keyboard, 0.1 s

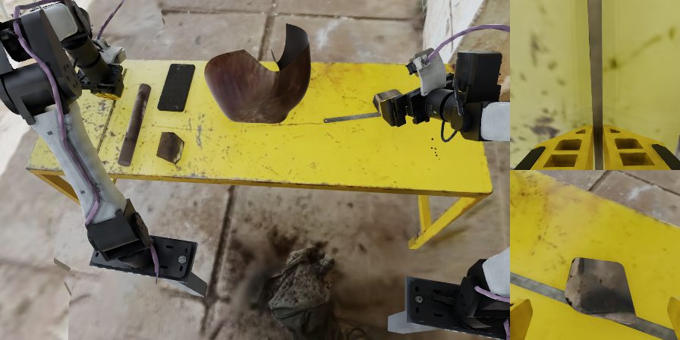R 270 653 487, -32 63 71, 91 0 41, 94. L -424 703 575, 0 100 1, 99 0 -11, 6. Camera 728, -8 89 44, 100 9 0

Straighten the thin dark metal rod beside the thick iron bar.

L> f3 x6
